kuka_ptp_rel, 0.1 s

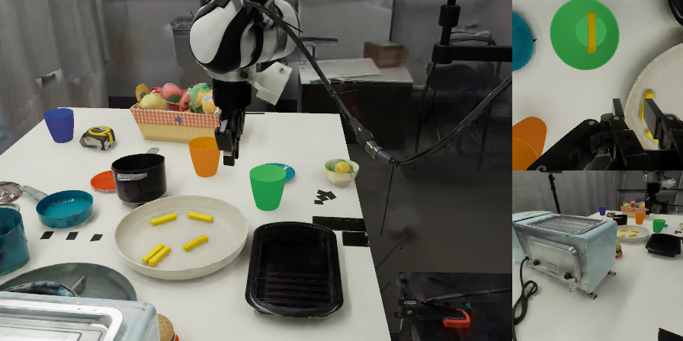R joints -25 33 -16 -105 12 140 -37, 500 -433 136, 3 -5 -100, 19 98 -5, 27. Camera 413 460 566, 4 -89 -46, -100 -4 0

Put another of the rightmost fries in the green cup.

PTP_REL {A1 1.45, A2 2.26, A3 -0.22, A4 2.01, A5 -0.07, A6 0.07, A7 3.08}
GRIP(27.2)
